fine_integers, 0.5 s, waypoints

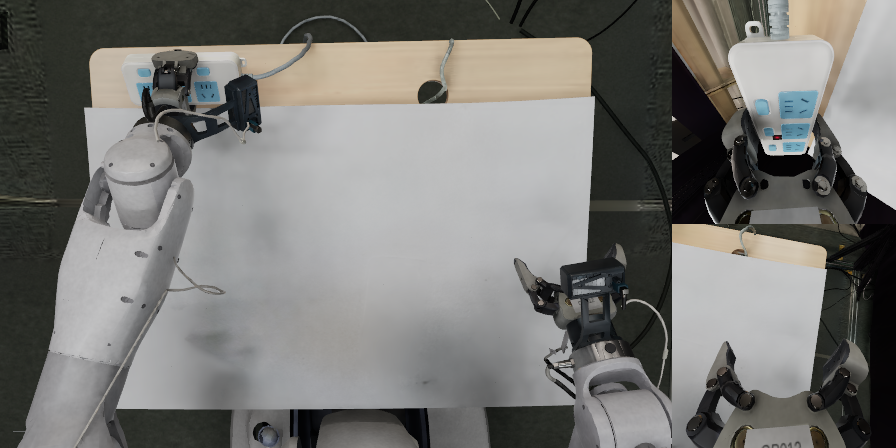R 447 -241 100, 78 11 -61, 16 -99 2, 126. L 691 301 59, 60 1 -80, -80 -2 -60, 77. Camera 581 76 901, -12 1 -99, 0 -100 -1
44681,-24123,9965,-27666,-2394,-13563,12620,69064,30117,5880,-18692,18347,-6155,7666

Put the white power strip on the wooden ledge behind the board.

44681,-24123,9965,-27666,-2394,-13563,12620,69575,30659,4087,-18603,18171,-6153,5573
